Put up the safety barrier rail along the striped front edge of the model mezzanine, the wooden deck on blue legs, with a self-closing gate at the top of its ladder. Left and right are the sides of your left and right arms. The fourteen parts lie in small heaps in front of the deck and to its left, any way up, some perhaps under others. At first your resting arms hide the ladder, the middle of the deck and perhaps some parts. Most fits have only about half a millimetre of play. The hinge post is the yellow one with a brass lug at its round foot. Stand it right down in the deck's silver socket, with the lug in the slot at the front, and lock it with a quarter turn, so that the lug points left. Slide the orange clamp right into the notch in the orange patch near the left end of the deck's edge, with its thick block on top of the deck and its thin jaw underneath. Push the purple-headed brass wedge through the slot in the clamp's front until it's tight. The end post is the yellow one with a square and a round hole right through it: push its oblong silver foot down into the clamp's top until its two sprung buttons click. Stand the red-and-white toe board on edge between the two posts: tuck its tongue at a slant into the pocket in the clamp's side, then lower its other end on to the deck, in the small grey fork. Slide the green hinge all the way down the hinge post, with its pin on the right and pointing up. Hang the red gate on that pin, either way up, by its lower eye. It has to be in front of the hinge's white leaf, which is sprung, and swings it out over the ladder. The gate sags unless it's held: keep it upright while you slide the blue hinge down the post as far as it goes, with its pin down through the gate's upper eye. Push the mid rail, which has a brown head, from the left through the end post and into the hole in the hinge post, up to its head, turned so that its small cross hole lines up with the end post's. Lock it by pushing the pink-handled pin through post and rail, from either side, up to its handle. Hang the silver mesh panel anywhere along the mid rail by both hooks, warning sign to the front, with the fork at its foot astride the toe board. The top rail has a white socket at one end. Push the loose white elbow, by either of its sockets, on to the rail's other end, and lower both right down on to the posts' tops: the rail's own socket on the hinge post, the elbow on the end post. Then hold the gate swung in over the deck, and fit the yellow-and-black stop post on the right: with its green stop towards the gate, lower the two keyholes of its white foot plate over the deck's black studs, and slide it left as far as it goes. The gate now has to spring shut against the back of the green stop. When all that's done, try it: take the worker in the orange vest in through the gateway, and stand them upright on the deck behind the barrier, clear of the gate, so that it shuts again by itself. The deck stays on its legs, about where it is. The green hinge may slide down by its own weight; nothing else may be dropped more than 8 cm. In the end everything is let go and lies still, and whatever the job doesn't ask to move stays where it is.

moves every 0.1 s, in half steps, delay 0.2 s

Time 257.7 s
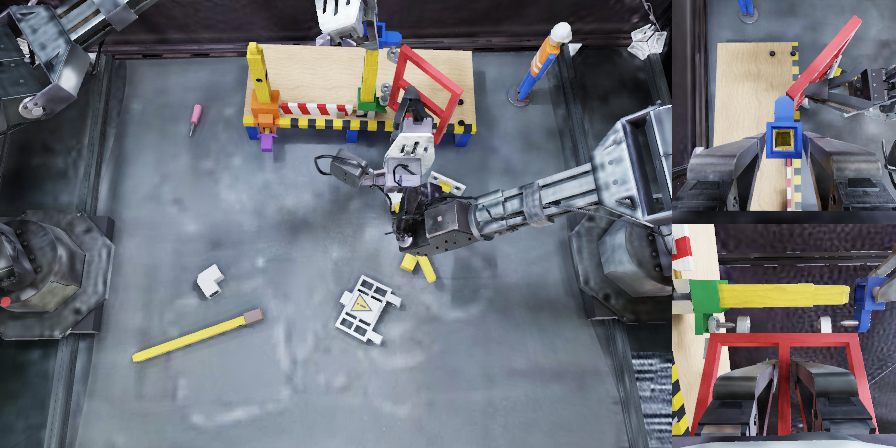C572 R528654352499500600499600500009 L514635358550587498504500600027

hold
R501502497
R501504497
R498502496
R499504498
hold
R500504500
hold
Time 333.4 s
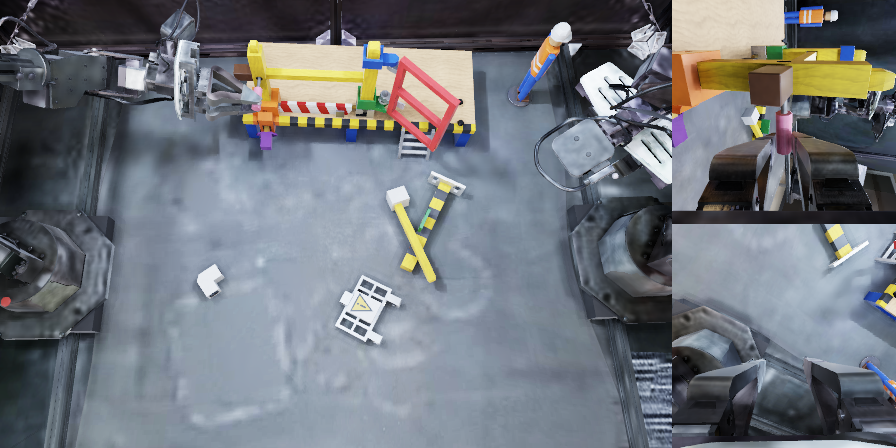C572 R585647319499600500548501413032 L474658348597526497475597503008

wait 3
L499500503
hold
L500500504
L502500504
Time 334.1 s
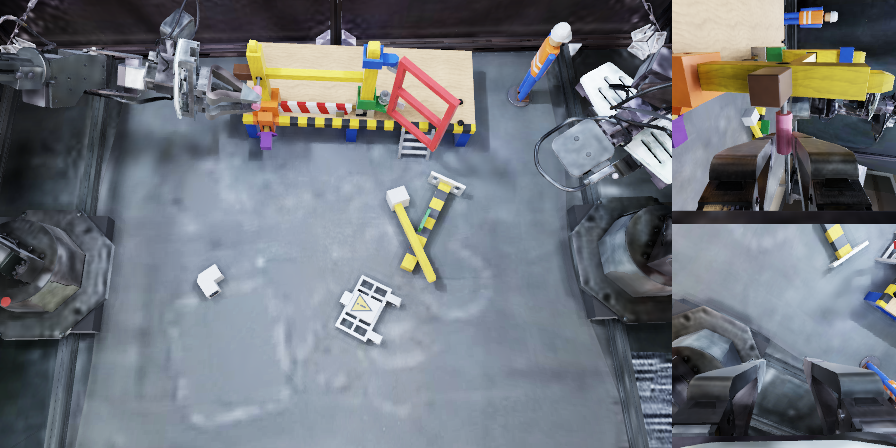C572 R585647319499600500548501413032 L474658349597526497475597503008

L502502504
L500502504
L500500504
L500500506
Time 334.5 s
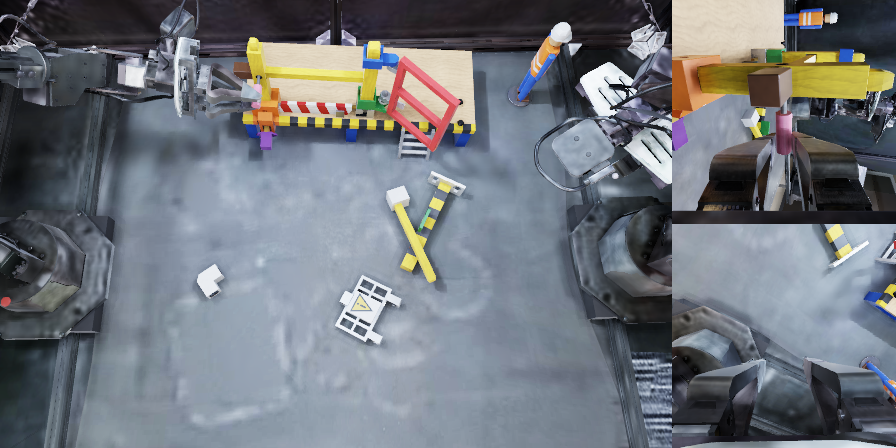C572 R585647319499600500548501413032 L474658349597526497475597503008

L499502509
L500500511
L499502509
L499500509
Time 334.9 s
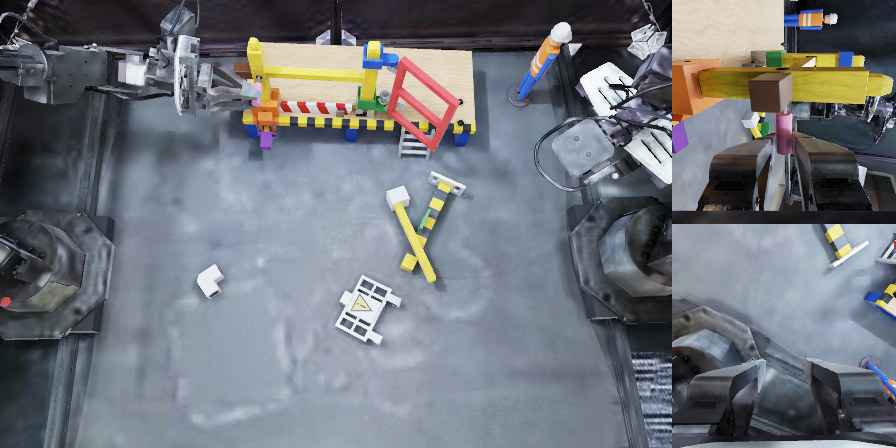C572 R585647319499600500548501413032 L474658350597526497475597503008

L499502509
L500502511
L500502511
L500500511
